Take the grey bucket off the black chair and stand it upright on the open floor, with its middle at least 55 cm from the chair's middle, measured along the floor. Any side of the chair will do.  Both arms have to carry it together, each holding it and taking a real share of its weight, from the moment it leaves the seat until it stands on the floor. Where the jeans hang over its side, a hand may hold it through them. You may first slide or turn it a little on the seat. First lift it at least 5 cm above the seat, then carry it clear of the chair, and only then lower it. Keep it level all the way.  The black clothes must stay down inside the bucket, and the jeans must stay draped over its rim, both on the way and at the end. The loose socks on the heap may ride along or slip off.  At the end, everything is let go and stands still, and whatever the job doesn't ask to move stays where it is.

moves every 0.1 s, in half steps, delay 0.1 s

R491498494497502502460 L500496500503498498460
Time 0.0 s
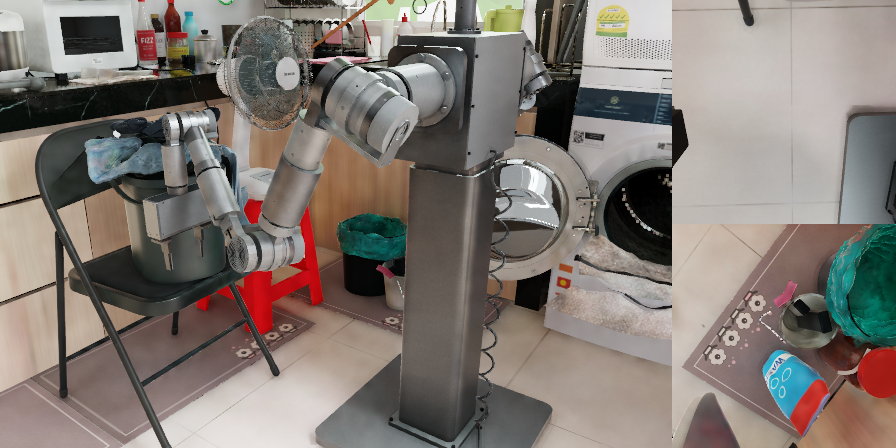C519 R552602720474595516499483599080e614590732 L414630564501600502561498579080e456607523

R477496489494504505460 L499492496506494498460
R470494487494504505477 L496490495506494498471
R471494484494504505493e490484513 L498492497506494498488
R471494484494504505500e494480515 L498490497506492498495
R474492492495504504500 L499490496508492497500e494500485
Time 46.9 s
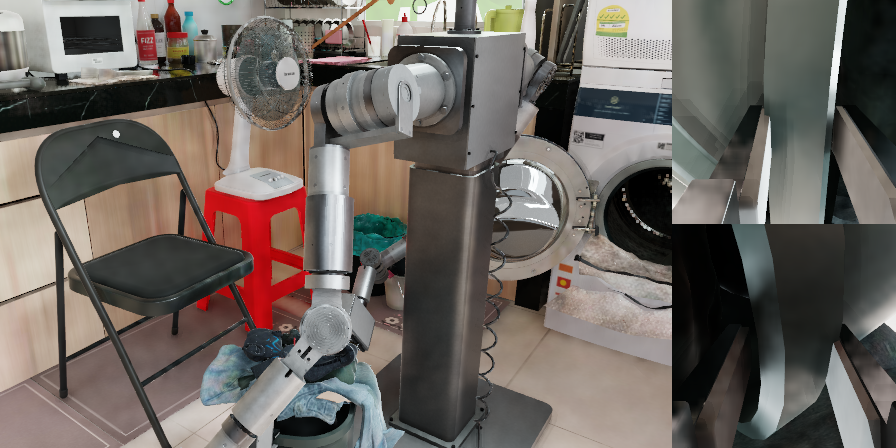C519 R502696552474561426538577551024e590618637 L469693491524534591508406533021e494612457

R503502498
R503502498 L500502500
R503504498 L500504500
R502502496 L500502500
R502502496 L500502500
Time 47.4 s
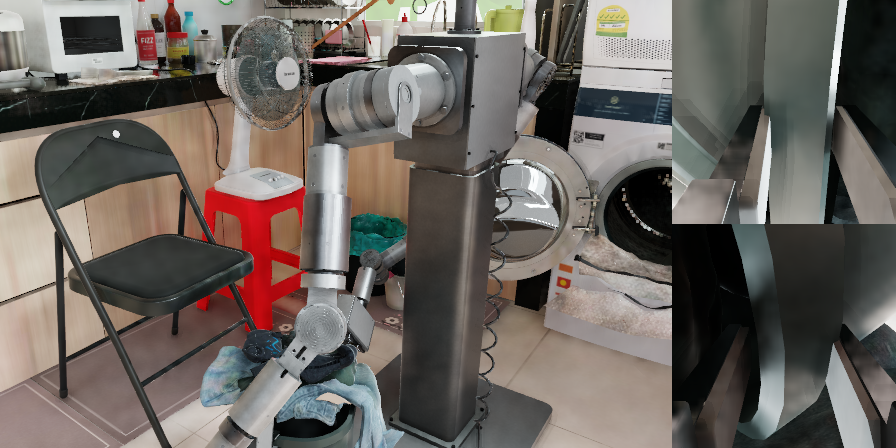C519 R501697552474561426538578550024e590618637 L468694491524534591507406533021e492612457

R502504499 L503502500
R500500500 L500500500
hold
R503502500 L499500498
R504502502 L500500497
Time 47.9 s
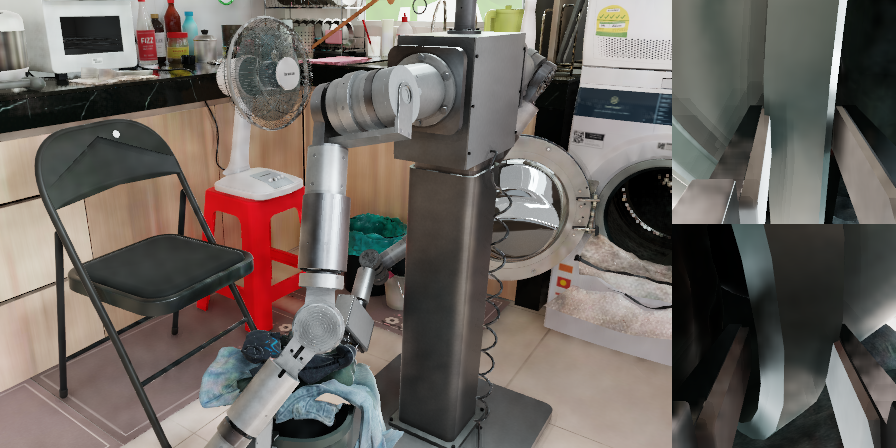C519 R501697552474561425538578550024e589618636 L468695491524534591507406533021e491612457

R504502502
R503502500 L500502497
R503502500 L500504500
R504504499 L500504500
R504504499 L500504500
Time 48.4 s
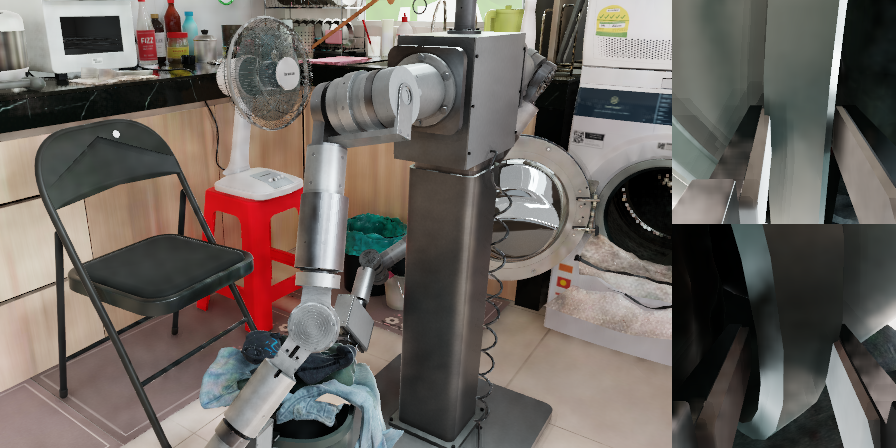C519 R501697552473561425538578550024e590618637 L468695491524533591507406532021e489611457

R503504500 L500502500
L499502498
hold
hold
hold
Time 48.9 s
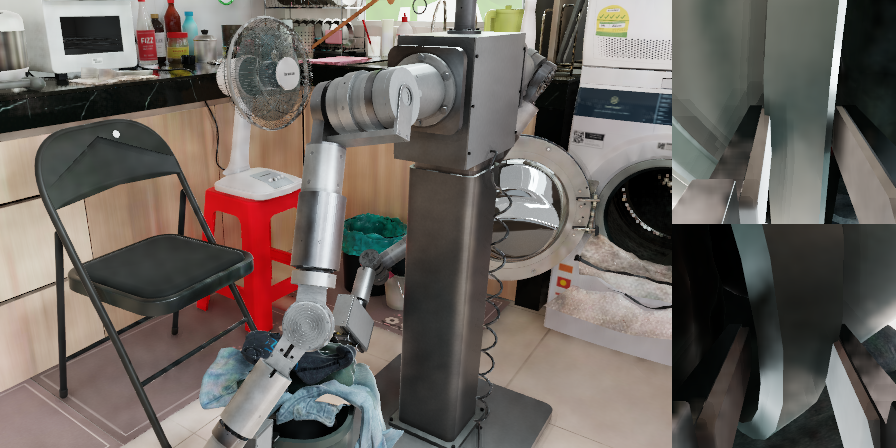C519 R501697552473561425538578550024e590618637 L468695491524533591507405532021e487611458

hold
R500500500500500500514 L502502499500500500520
R500500500500500500510 L502504499500500500520
L500502500500500500508
hold
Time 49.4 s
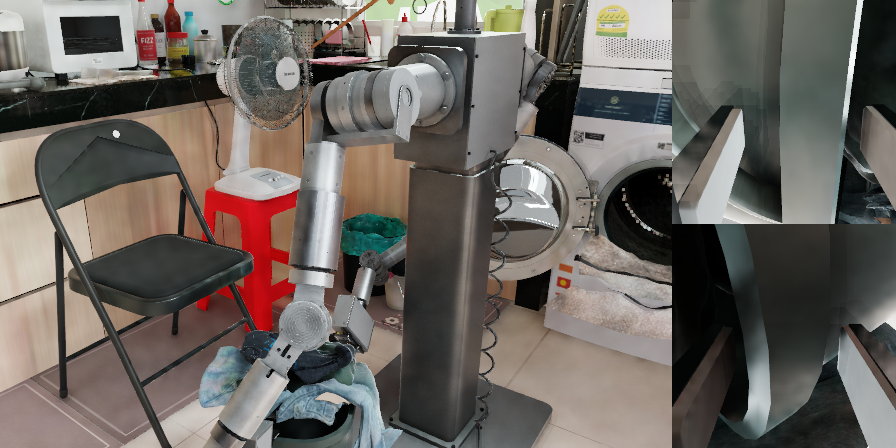C519 R501697553474561425538578550034e590618637 L468696491524534591507406533040e485611458

hold
hold
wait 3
R503494508 L497496490
R506486518 L495492479
R508484524 L491490474
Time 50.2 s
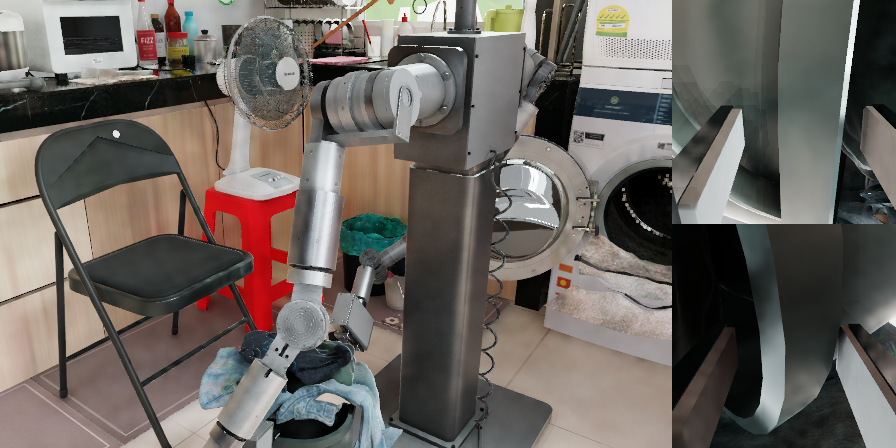C519 R501695553473560425537578550034e591619639 L468695489524533591507406532040e484610457

R506492518 L491494482
R510482527 L488474467
R517464542 L485454449
R517452552 L485436439e572496456
R518446554 L486420438e579494456
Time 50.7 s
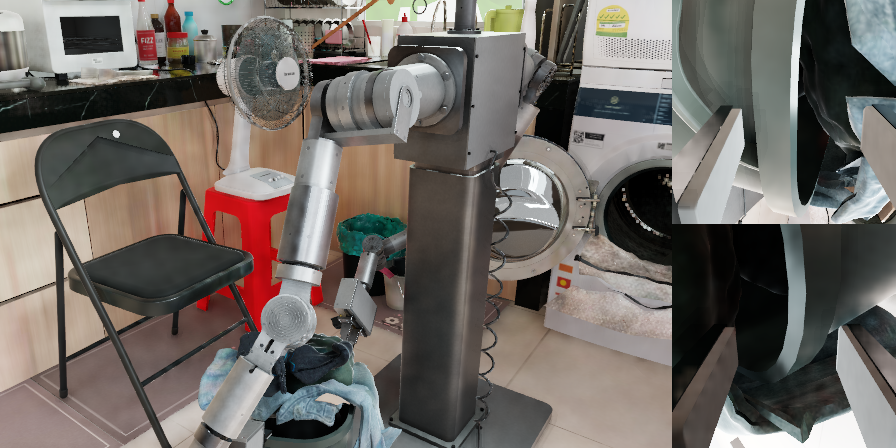C519 R504686561474560425538578550034e597622646 L464685480525532591506405532040e482606452

R513452545 L493430448
R509460533 L495446464
R505478516 L498472481
R500496507 L502494493
R500502503
